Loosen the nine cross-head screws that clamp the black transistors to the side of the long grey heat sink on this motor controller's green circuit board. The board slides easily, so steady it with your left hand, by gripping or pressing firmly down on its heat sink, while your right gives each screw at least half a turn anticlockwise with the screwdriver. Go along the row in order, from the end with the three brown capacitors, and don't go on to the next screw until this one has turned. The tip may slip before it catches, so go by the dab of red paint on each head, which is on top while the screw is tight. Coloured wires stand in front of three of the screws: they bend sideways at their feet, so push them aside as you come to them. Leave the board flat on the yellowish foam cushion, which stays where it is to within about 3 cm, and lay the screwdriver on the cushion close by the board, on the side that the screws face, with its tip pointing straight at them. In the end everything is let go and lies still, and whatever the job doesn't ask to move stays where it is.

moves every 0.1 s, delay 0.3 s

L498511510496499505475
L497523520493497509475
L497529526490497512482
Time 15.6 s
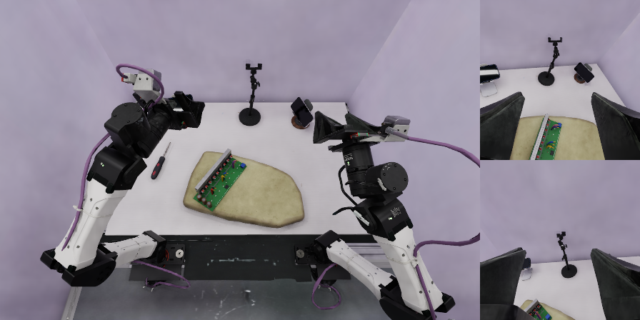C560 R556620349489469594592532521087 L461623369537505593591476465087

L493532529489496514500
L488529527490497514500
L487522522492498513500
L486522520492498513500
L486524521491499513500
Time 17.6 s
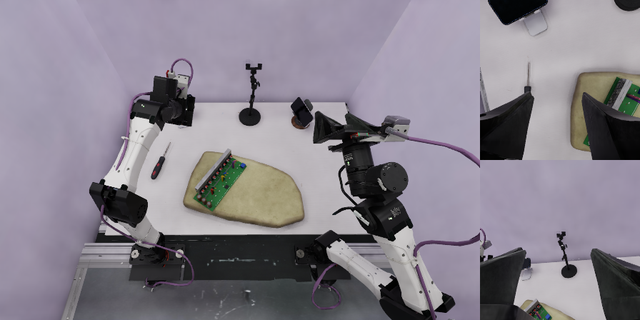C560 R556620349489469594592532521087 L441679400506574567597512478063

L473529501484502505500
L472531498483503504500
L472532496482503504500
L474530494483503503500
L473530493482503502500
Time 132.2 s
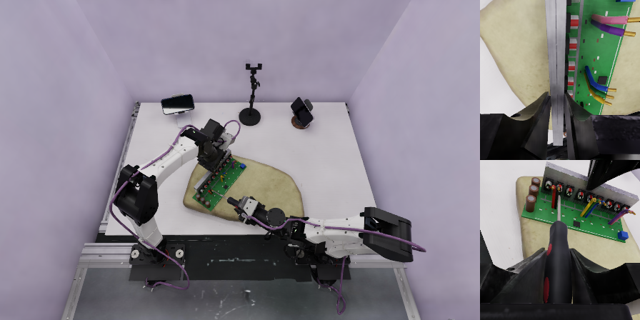C560 R497718328420523556550475583027 L470722370518596522578500438016

R489485494494501510490 L487539460478498510490
R492485498493500511490 L487539460477498510490
R496486502493500511490 L487540460477498510490
R498485505492501511490 L487540460477498510490
R499484505492500511490 L487539459477498510490
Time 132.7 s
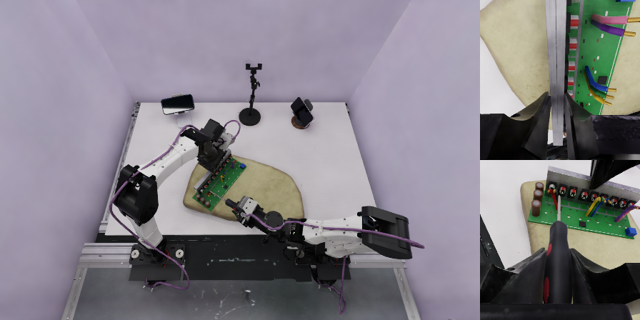C560 R496717326421522557554483582027 L470722370518596522578500438016

R501485505492500511490 L487539460478498510490
R500489503494500508490 L487539460478498510490
R498492499480503517490 L487539460477498510490
R497495497465507527490 L487540460477498510490
R497495497452511536490 L487540460477498510490
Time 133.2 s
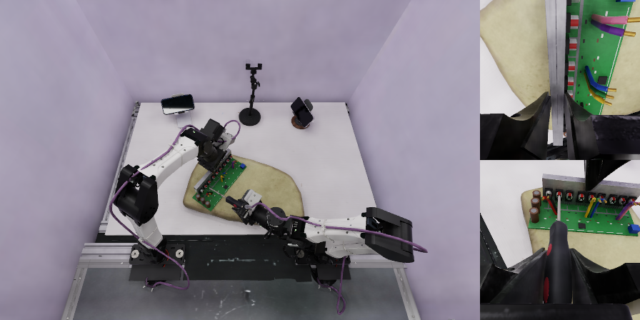C560 R496715328421520557558496581027 L470722370518596522578500438016

R498494497445513541490 L487539459477498510490
R498495495441513544490 L487539460478498510490
R498495494440513545490 L487539460478498510490
R498493494439514546490 L487539460477498510490
R497492495439514547490 L487540460477498510490
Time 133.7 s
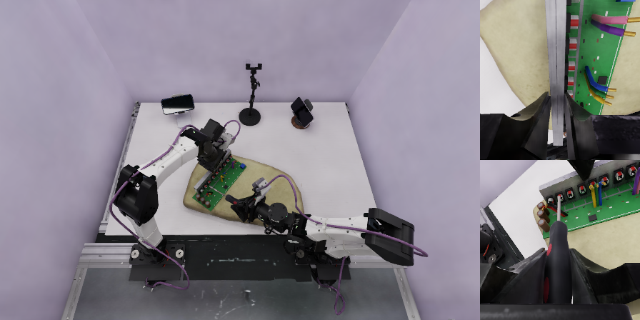C560 R495715328422521559560552560027 L470722370518596522578500438016

R498493497439514547490 L487540460477498510490
R499494498438515546490 L487539459477498510490
R498494500448513539490 L487539460478498510490
R497491503459510532490 L487539460477498510490
R496493503474506522490 L487539460477498510490
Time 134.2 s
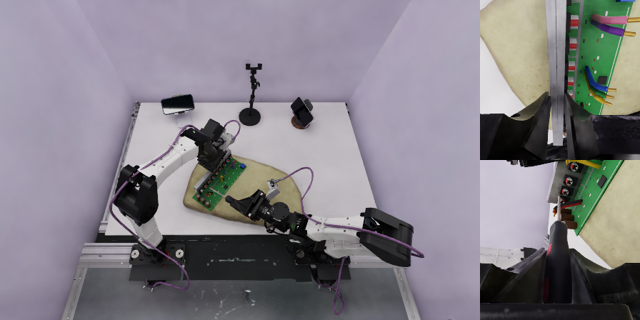C560 R494715326423524559526596494027 L470722370518596522578500438016

R496496503485503514490 L487540460477498510490
R495495503493501509490 L487539459477498510490
R494495503497500506490 L487540459477498510490
R494494504499500505490 L487539460478498510490
R493492504500500505490 L487539460478498510490
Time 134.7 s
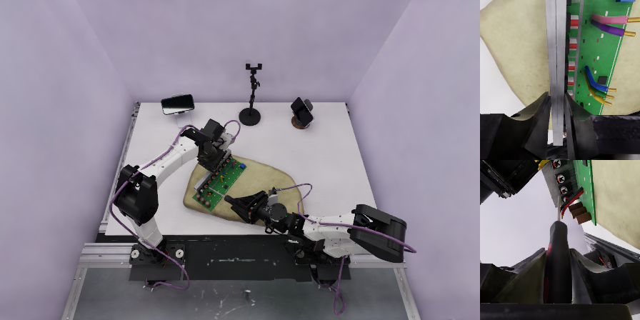C560 R492714327423526559500591459027 L470722370518596522578500438016

R492491505501500505490 L487539460477498510490
R491489506502500505490 L487540460477498510490
R490488506502499505490 L487540460477498510490
R490487506502499505490 L487539459477498510490
R489488506502499505490 L487539460478498510490
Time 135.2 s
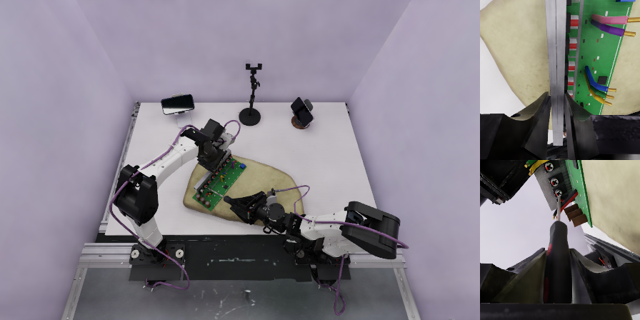C560 R491716327424528558500590457027 L470722370518596522578500438016

R488489506502499505490 L487539460478498510490
R488490507502499505490 L487539460477498510490
R488489507502499505490 L487540460477498510490
R500500500500500500490 L487540460477498510490
R500500500 L487539459477498510490
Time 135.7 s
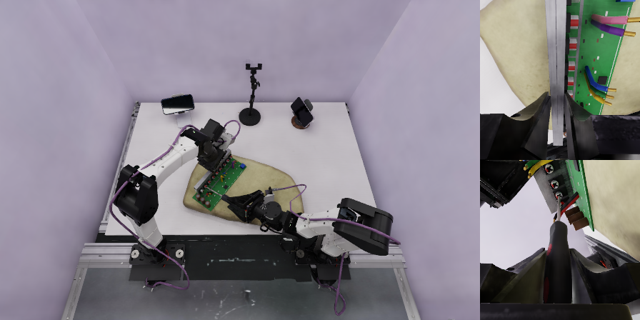C560 R489717329424528559500590457027 L470722370518596522578500437016

L488539459477498510490
L488539459477498510490
R500501501503499498490 L488539459477498510490
R500502503506498495490 L488539459477498510490
R500501502524492483490 L488539459477498510490
R500501502541487471490 L488539459477498510490
R501501501555483461490 L487540459477498510490
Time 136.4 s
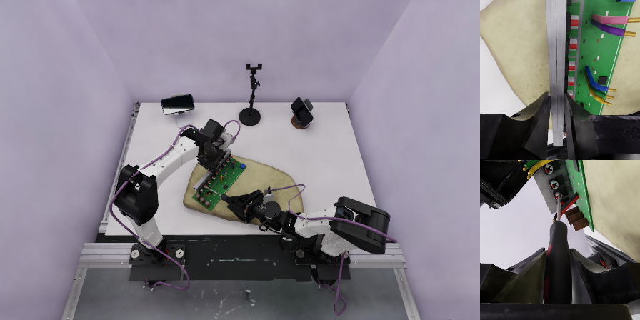C560 R489717329424527558500590457027 L470722370518596522578500437016

R501500501563481456490 L487540459477498510490
R501500501566480453490 L488539459477497510490
R499500502568479452490 L488539459477498510490
R498500504569479452490 L488539459477498510490
R498499505570479452490 L488540459477498510490
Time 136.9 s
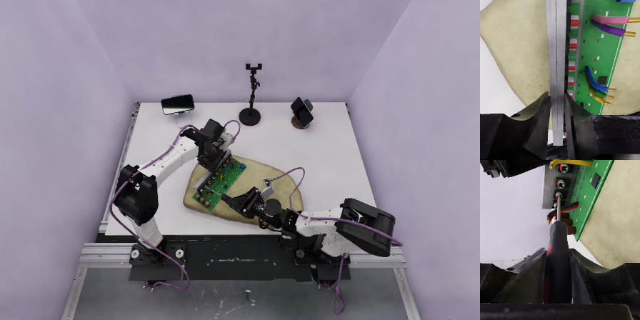C560 R490718329423525558539591512027 L470722370518596522578500437016

R498498504571479451490 L488539459477498510490
R499497503571479451490 L488539459477497510490
R499496503571479451490 L488539459477498510490
R500495504571479452490 L487540459477498510490
R498496504570479452490 L487539459477498510490
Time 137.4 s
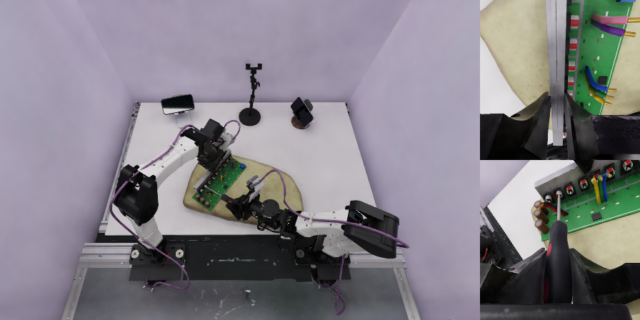C560 R491719331422524557562524575027 L470722370518596522578500437016

R496496504570478452490 L488539459477498510490
R494497504570478452490 L488539459477498510490
R494497504569478452490 L488539459477498510490
R494498503569478452490 L488539459477498510490
R495498500568477452490 L488539459477497510490
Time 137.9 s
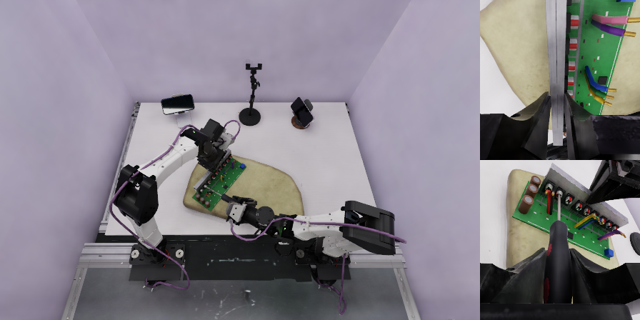C560 R492718333421525556529434570027 L470722370518596522578500437016

R498498498568477452490 L488539459477497510490
R500498497568477452490 L488540458477497510490
R500499497550482464490 L488540458477497510490
R499500497532488477490 L488539459477497510490
R498501498517493488490 L488539459477497510490
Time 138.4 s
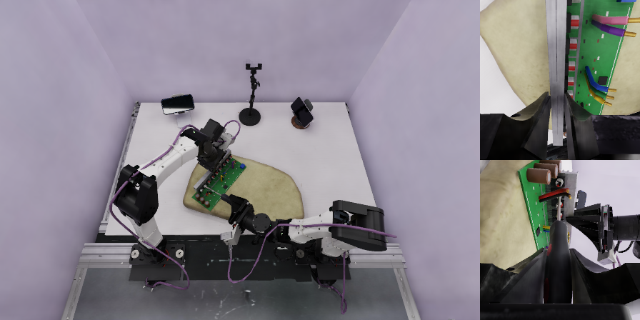C560 R491715333421527555469405502027 L470722370517596522578500437016

R497502499509496494490 L488539459477497510490
R500500500500500500490 L488539459477497510490
R500500500500500500490 L488539459477497510490
L488539459477497510490
L488540458477497510490
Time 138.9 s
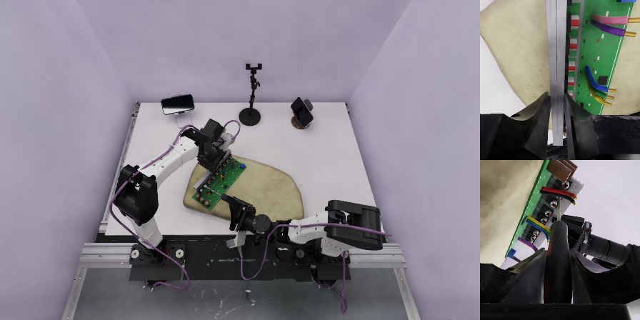C560 R491714333422528555452416475027 L470722370517596522578500437016

L488540458477497510490
L488539459477497510490
L488539459477497510490
L488539459477497510490
L488539459477497510490
L488539459477497510490
L488539459477497510490
L488540458477497510490
R503500499496501504490 L488540458477497510490
R505499497491503508490 L488539459477497510490
R507497496491503508490 L488539459477497510490
R508495496493502507490 L488539459477497510490
R509493495496501506490 L488539459477497510490
R508491494498501505490 L488539459477497510490
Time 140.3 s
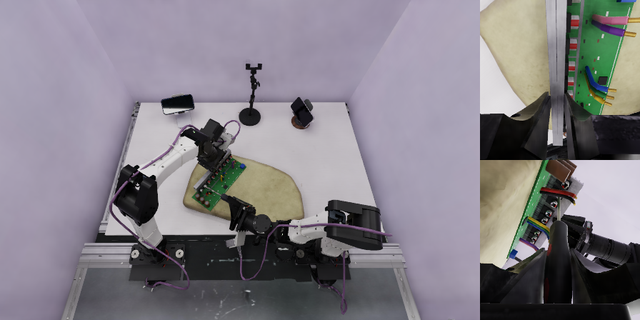C560 R491715333421528555455413480027 L470722370517596522578500437016

R506492495499500504490 L488539459477497510490
R506492495500500504490 L488540458477497510490
R508494495499501504490 L488539459477497510490
R509495494499501503490 L488539459477497510490
R509493494498501504490 L488539459477497510490
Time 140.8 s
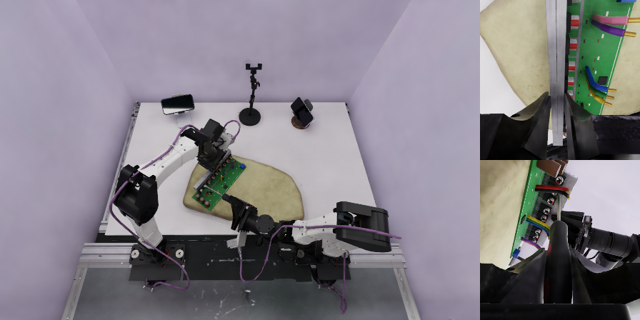C560 R492712332420525555460410483027 L470722370517596522578500437016

R509493495499502504490 L488540458477497510490
R511497495495503505490 L488540458477497510490
R512502494491504506490 L488539459477497510490
R513503494488505508490 L488539459477497510490
R511503496490504507490 L488539459477497510490
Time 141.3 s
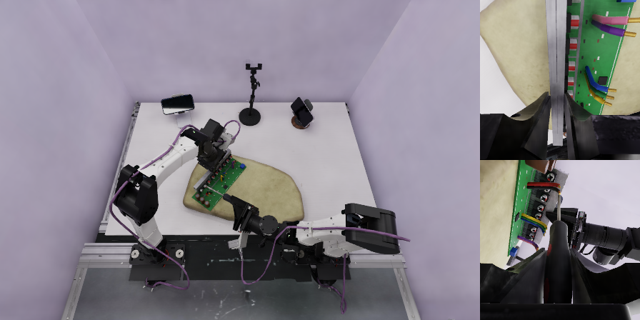C560 R494709330419522554464408484027 L470722370517596522578500437016

R509504498479507515490 L488539459477497510490
R508505499467510522490 L488539459477497510490
R507504499457513529490 L488539459477497510490
R505502499452514534490 L488539459477497510490
R502500500449515537490 L488540458477497510490
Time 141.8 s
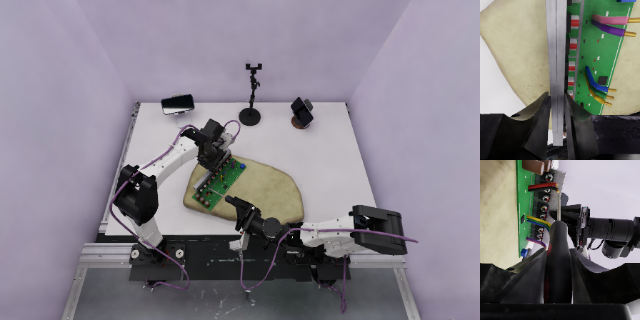C560 R496710329419523554476403504027 L470722370517596522578500437016

R500498500448515538490 L488540459477497510490
R498495500447515539490 L488539459477497510490
R497493500447515540490 L488539459477497510490
R497493502457511533490 L488539459477497510490
R497494504468508525490 L488539458477497510490
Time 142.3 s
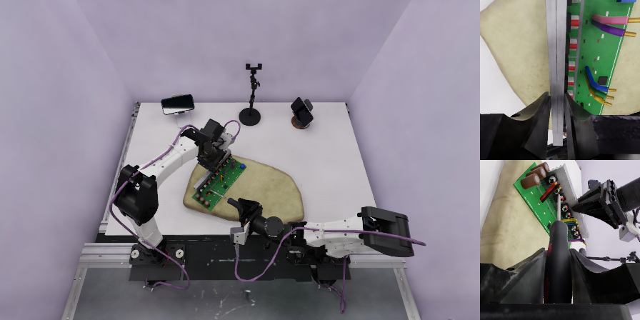C560 R499714328420523555517420557027 L470722370517596522578500437016

R497494506477505518490 L488539459477497510490
R497493506483503515490 L488539459477497510490
R497491506486503514490 L488539459477497510490
R497489507487502514490 L488539459477497510490
R497488507488502514490 L488539459477497510490
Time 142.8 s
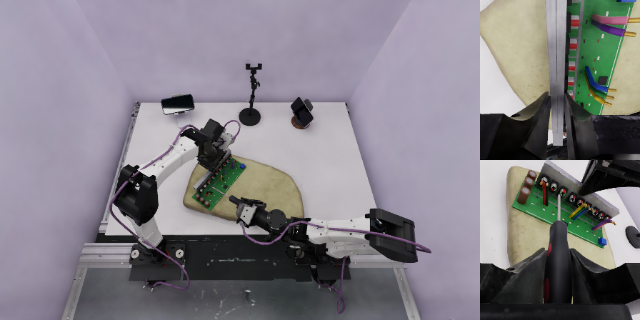C560 R500716330421523557543456578027 L470722370517596522578500437016

R497488508489502513490 L488539459477497510490
R496488504474506524490 L488540458477497510490
R495488501458510535490 L488540458477497510490
R494487499445514544490 L488539459477497510490
R494487497438515549490 L488539459477497510490
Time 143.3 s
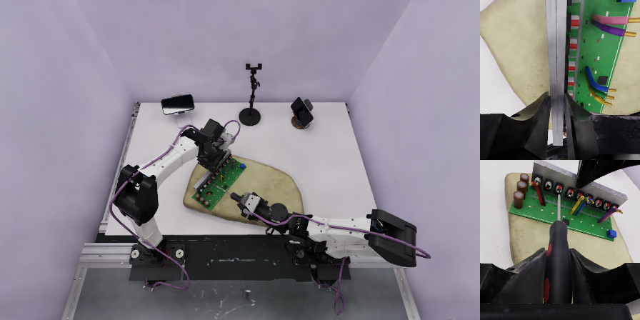C560 R501716333421524557552475582027 L470722370517596522578500437016

R493489495435515551490 L488539459477497510490
R494491494433516552490 L488540458477497510490
R495492493433516552490 L488539459477497510490
R496494494432516552490 L488539459477497510490
R497494496432516552490 L488539459477497510490
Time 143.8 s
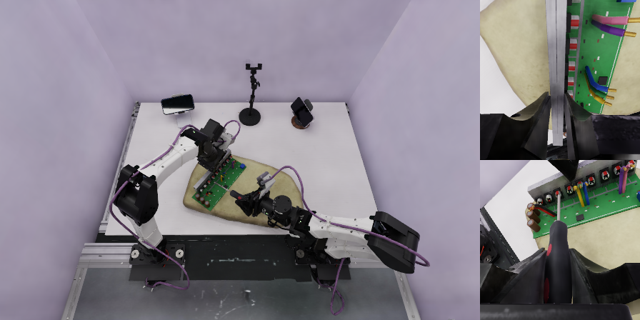C560 R499715332422523559560557557027 L470722370517596522578500437016

R498492498432517552490 L488539459477497510490
R497489501444515544490 L488539459477497510490
R496487504457513536490 L488539459477497510490
R495488505474508524490 L488540458477497510490
R495491505486505515490 L488540458477497510490
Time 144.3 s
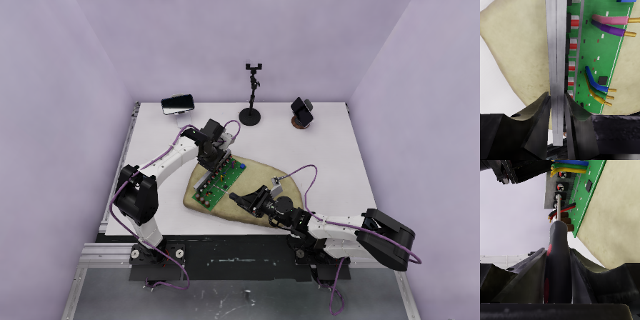C560 R497715330423526558518596480027 L470722370517596522578500437016

R495493505494503509490 L488539459477497510490
R494493505498501507490 L488539459477497510490
R494492506500501505490 L488539459477497510490
R493490506502501505490 L488539459477497510490
R491488505503500505490 L488539459477497510490
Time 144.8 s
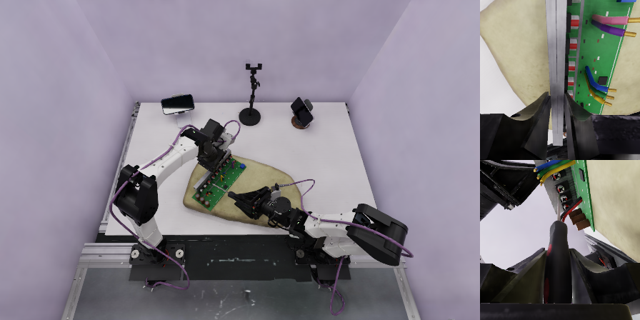C560 R496715331423527557500590457027 L470722370517596522578500437016

R490487506503500505490 L488539459477497510490
R490487507503500505490 L488540459477497510490
R490487507503500505490 L488539458477497510490
R490487506503500505490 L488540458477497510490
R491488506503500505490 L488539459477497510490
